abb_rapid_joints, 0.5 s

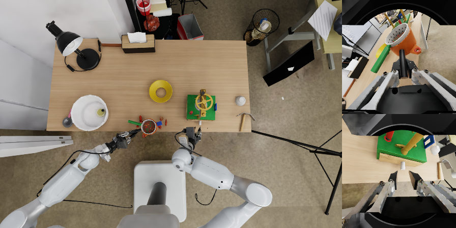R joints 28 40 -76 117 126 -22 87, 517 -280 68, 55 -40 -73, -5 -89 45, 33. L joints -19 -17 74 -111 -40 -3 14, 502 100 108, 51 -74 -44, -82 -27 -50, 17. Camera 474 -110 1127, 13 0 -99, -2 -100 0
T_ROB_R: MoveAbsJ [28.3,39.7,-75.6,117.1,126.3,-22.2,86.8], vmax, fine, tool0;
T_ROB_R: g_MoveTo 33.0;
T_ROB_L: MoveAbsJ [-19.4,-17.1,73.5,-111.1,-39.7,-2.7,14.5], vmax, fine, tool0;
T_ROB_L: g_MoveTo 17.0;

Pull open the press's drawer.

T_ROB_R: MoveAbsJ [30.9,40.9,-80.0,115.1,126.0,-21.2,84.2], vmax, fine, tool0;
T_ROB_R: g_MoveTo 33.9;
T_ROB_L: g_MoveTo 0.0;
